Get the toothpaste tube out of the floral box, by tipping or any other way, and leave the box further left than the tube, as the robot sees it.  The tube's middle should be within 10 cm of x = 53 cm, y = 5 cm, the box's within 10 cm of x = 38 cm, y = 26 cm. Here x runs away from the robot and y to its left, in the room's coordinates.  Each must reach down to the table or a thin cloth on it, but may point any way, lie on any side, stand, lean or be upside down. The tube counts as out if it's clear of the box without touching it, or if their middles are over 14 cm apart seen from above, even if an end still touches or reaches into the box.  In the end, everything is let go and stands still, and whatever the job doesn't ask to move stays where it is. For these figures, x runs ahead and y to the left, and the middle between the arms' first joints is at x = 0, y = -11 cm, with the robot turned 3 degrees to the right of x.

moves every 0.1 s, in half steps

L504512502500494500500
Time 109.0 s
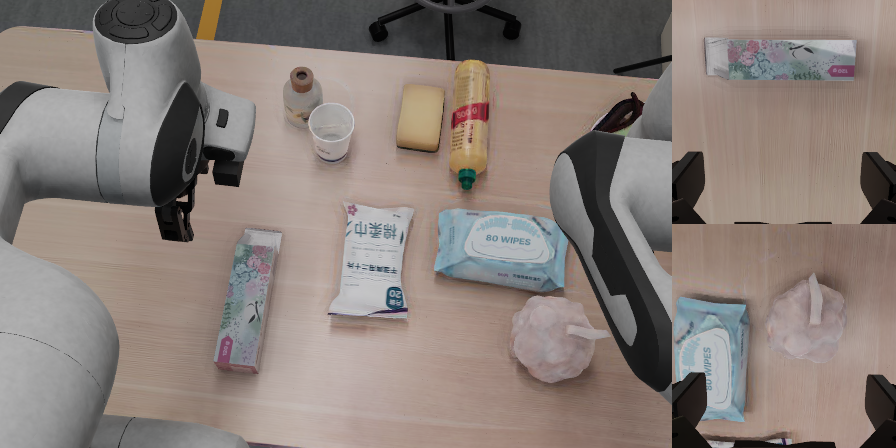C564 R580730351500600498490498401085e568643236 L456727364499600499488499401085e444644246

L506524501498486502500
L512546503496474504500
L518568502494464505500
L522586504493456507500
L523596506493450507500
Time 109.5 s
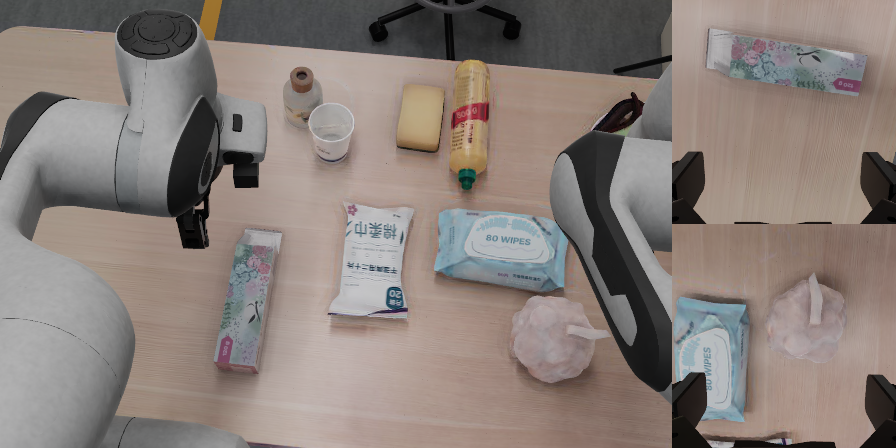C564 R580730351500600498490498401085e568643236 L459734364497600499505499400085e446642249

L521598508491446507500
L519596506491446507500
L517594506491446507500
L516592505490446505500
L516588503490446505500
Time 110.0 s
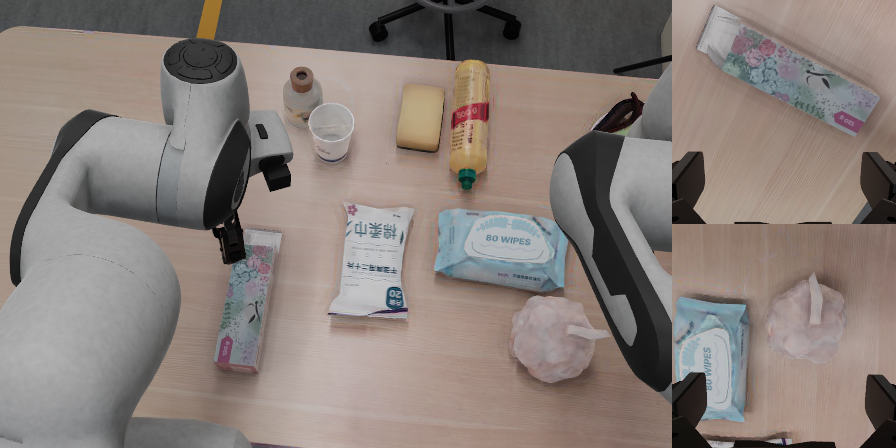C564 R580730351500600498490498401085e568643236 L462749365493600494537497407085e451638260

L514586503490446505500
L514584501491446507500
L514584501490444505500
L514582499490444505500
L512582497490444505500
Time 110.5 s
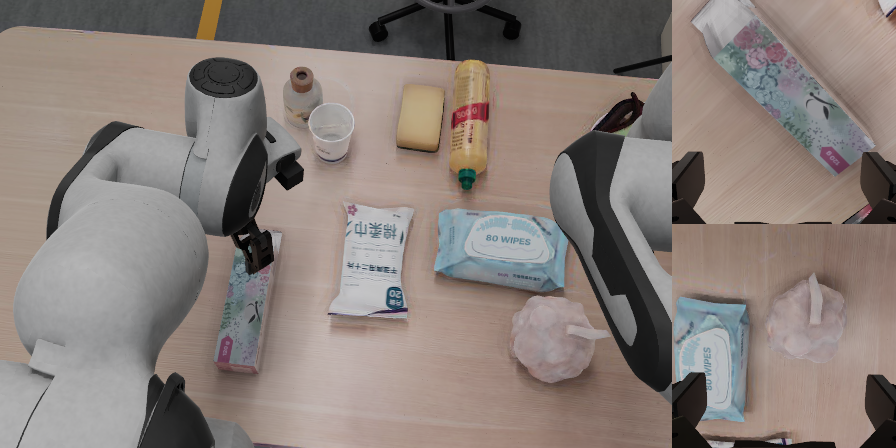C564 R580730351500600498490498401085e568643236 L464761365492599489564496423085e454636271

L512580495490446505500
L512576495492446505500
L512574495492446505500
L511572493492446505500
L509568493490448505500
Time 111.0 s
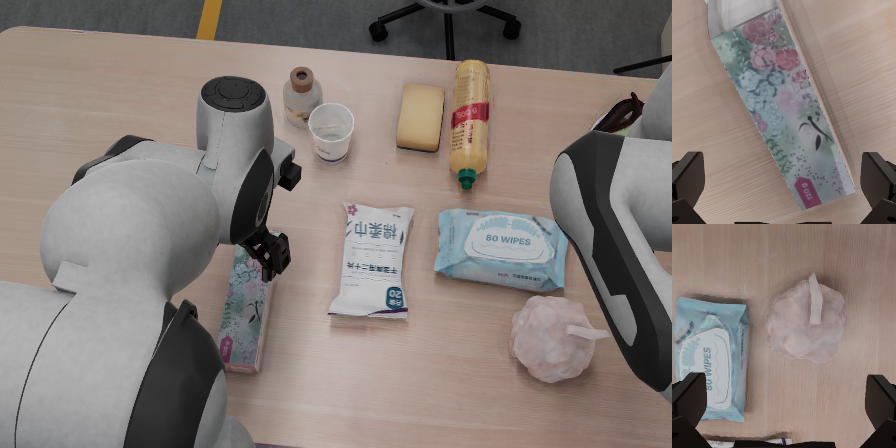C564 R580730351500600498490498401085e568643236 L466773364493598483587498451085e454635284

L507562493492452503500
L506552495492460503500
L506544497494466503500
L506536497494470503500
L506532499494474503500
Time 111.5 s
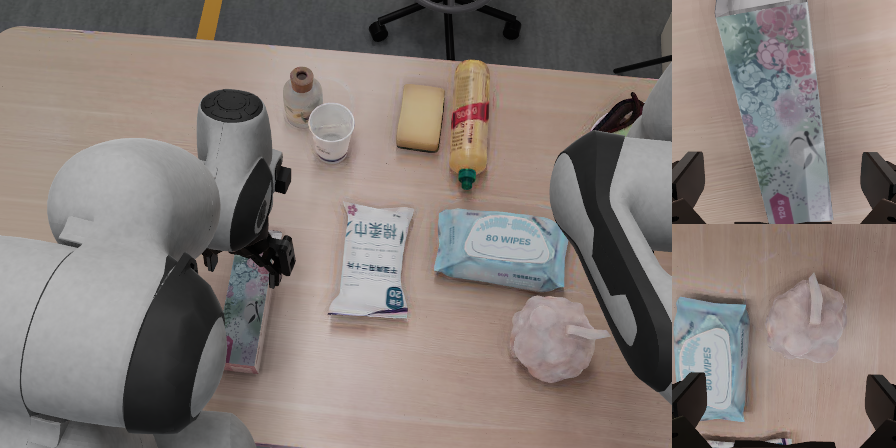C564 R580730351500600498490498401085e568643236 L466780362495598479596499472085e454636293

L506526499494480501500
L506528501494480501500
L506528499496480500500
L506528499496482500500
L506526499496484500500
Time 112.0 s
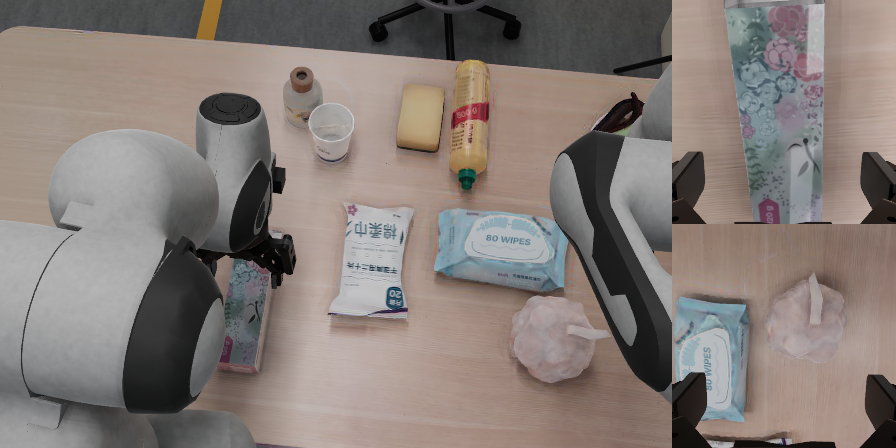C564 R580730351500600498490498401085e568643236 L466783362496597478598500482085e453636296

L506522499496488500500
L506518499496492500500
L504514502496494500500
L504514502
L504512502
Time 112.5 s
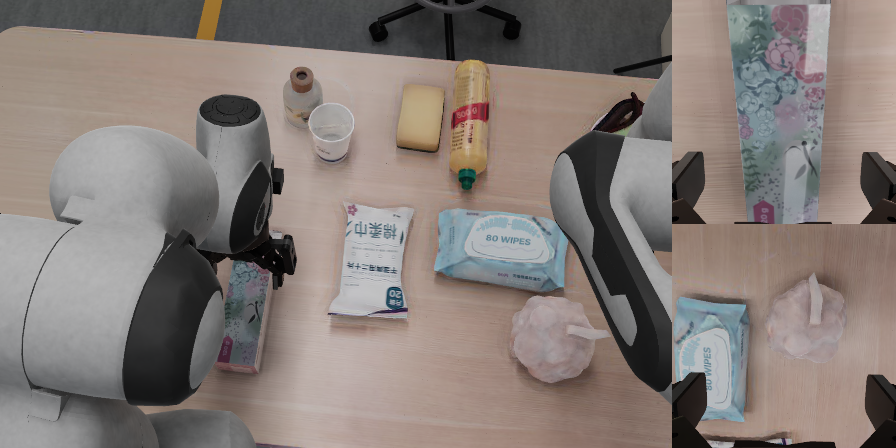C564 R580730351500600498490498401085e568643236 L466784362496597477599500486085e453636297

L504512502
L502510502
L502506502
hold
hold
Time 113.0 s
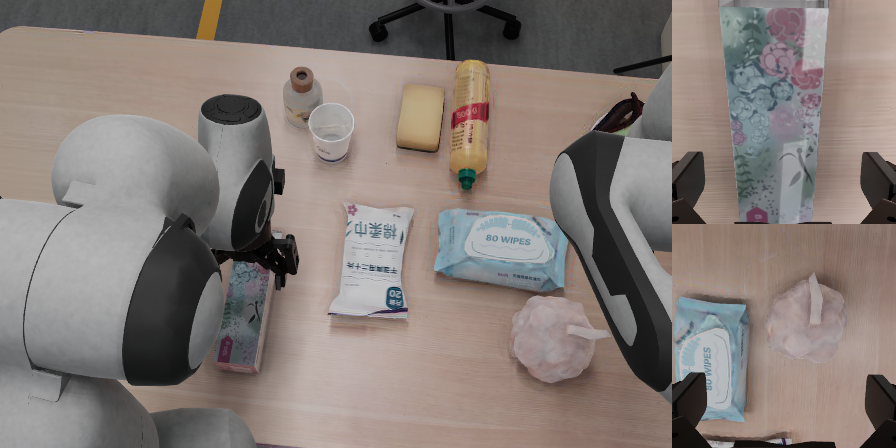C564 R580730351500600498490498401085e568643236 L467786362497597475599499487085e453637300

L498498500
L496496500
L496496498
L496496498
L496496498
L496496498
L498496498
L498496498
L498496498
L498496498
L498496498
L498496498
L498498498
L498498498
hold
L498500496
L498500496
L498500496
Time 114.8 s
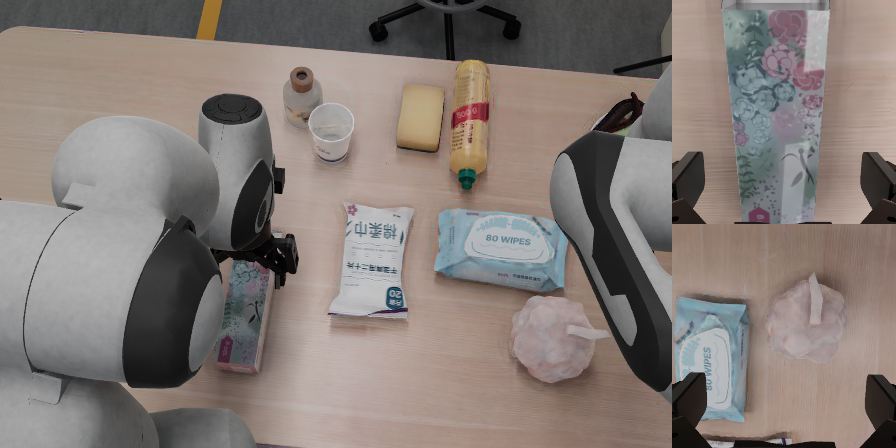C564 R580730351500600498490498401085e568643236 L467785362497597476599500487085e453637300

hold
hold
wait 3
L497518494
L497536488
L497552484
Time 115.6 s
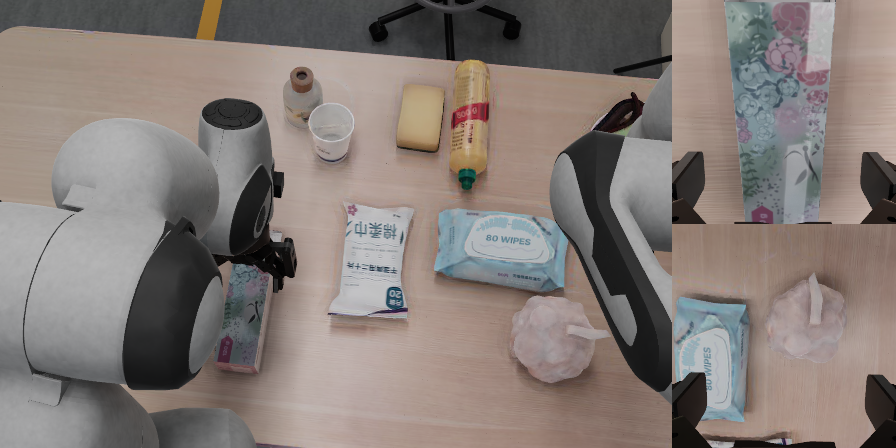C564 R580730351500600498490498401085e568643236 L466786361496597477599501486085e453637300

L499564484
L503562490
L505562493495498494500
L508556497495498494500
L508552499495498494500
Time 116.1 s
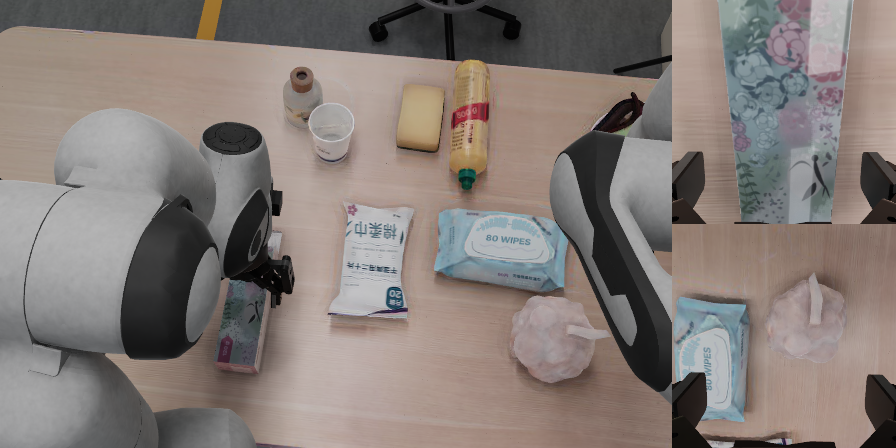C564 R580730351500600498490498401085e568643236 L465793358495597477599502486085e452638305

L508546499
L506544501
L506542501
L506538501
L508534501
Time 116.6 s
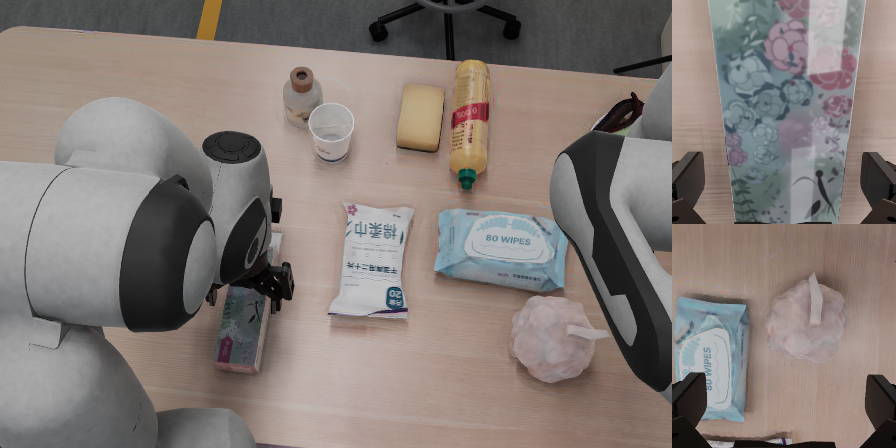C564 R580730351500600498490498401085e568643236 L465797357496597477599501486085e451639310

L508532501
L508528503
L508526503
L508524503498498498460
L508524503498498498460
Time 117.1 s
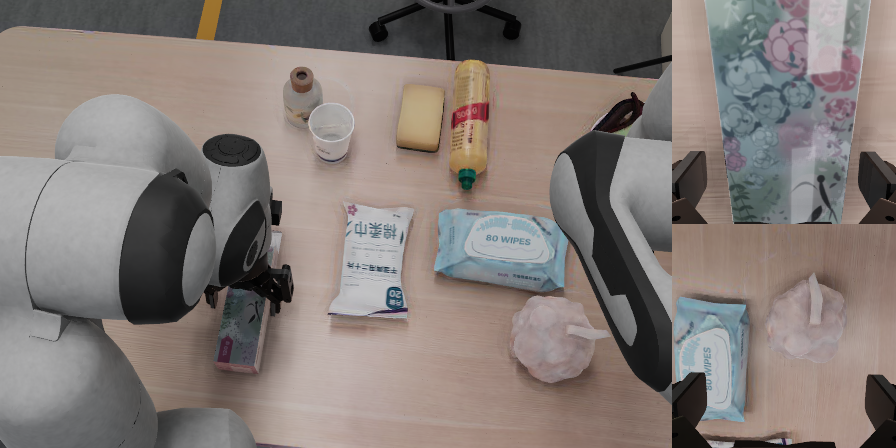C564 R580730351500600498490498401085e568643236 L465798357496597477599501486075e450640311

L508524503498498498460
L510524503498500496474
L508522503498500496484
L510522503498500496484
L510522503498500496484
L510522503
L510522503
L510522503
L510522503
L510522503
L510522503
L510522503
L510522503
L510522503
L510522503
L510522503
L510522503
L503492506498504496490
L497462510496510496490
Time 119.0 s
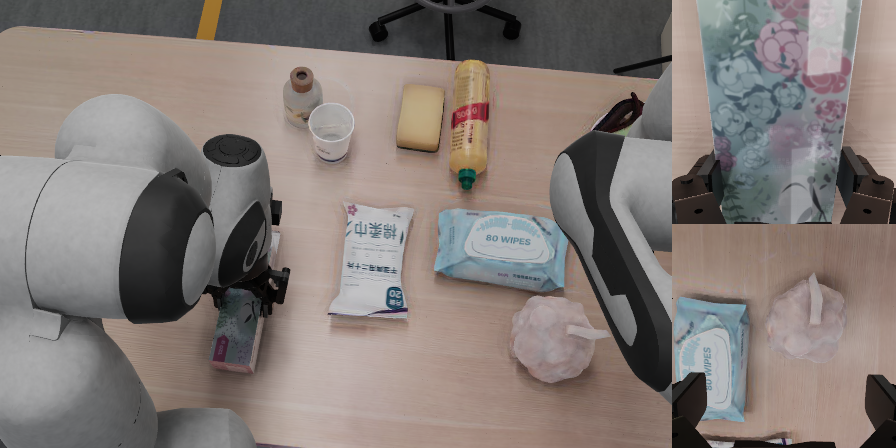C564 R580730351500600498490498401085e568643236 L464798357495597477599501486058e450640311

L480446522494524497490
L465432533492536499490
L450432549492544499490
L441440556492550501490
L435454560490554503490
